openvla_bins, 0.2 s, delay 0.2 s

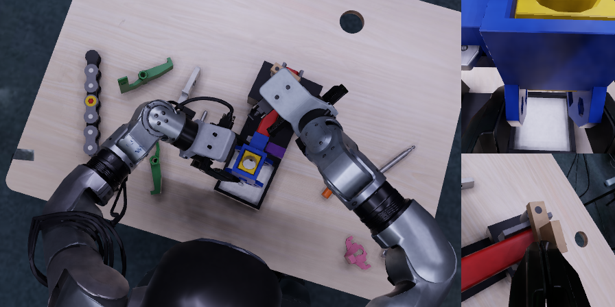R 95 -103 885, -22 -58 79, 73 -63 -26, 0. L 21 20 947, 80 44 42, -41 90 -15, 46. Camera 1082, 0 -17 -99

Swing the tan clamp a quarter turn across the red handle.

126 130 127 128 128 128 0 128 128 128 128 128 128 7
